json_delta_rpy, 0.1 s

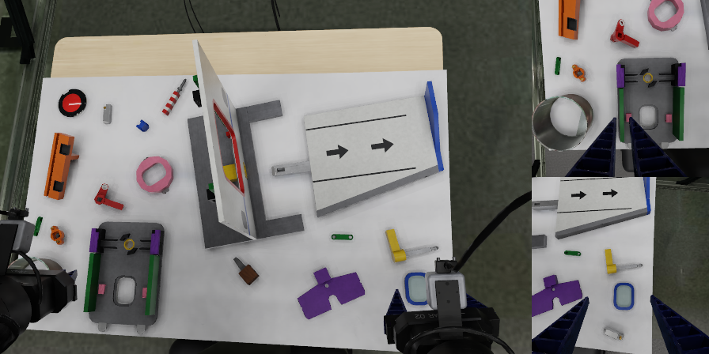R 142 -343 104, 58 8 -81, 11 -99 -1, 78. L 154 218 115, 34 0 -94, 0 -100 0, 18. Camera 155 -203 856, 21 13 -97, 3 -99 -13

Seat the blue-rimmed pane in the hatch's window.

{"right": {"position": {"x": -2.4, "y": -0.5, "z": -2.6}, "rotation": {"roll": 0.2, "pitch": 0.6, "yaw": -0.1}, "grip": 0.74}}
